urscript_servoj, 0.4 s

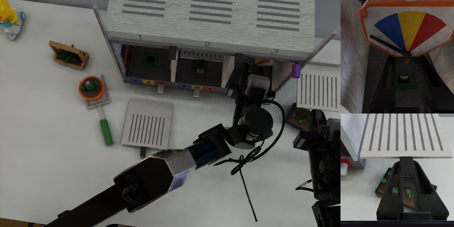R joints 14 102 -24 -58 -11 4, 394 -262 101, 94 4 -34, 4 -100 1, 14. L joints -53 154 -117 -30 49 -6, 490 -105 103, 99 -5 -10, -5 -100 0, 26. Camera 147 42 855, 25 4 -97, 16 -99 0
servoj([0.2527, 1.7875, -0.4118, -1.0126, -0.1865, 0.0673]) # right
rq_move(218) # right
servoj([-0.9202, 2.6889, -2.0383, -0.5201, 0.8573, -0.1102]) # left
rq_move(185) # left

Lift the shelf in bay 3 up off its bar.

rq_move(255) # right
servoj([-0.9197, 2.6957, -2.0255, -0.5281, 0.8547, -0.1097]) # left
rq_move(255) # left
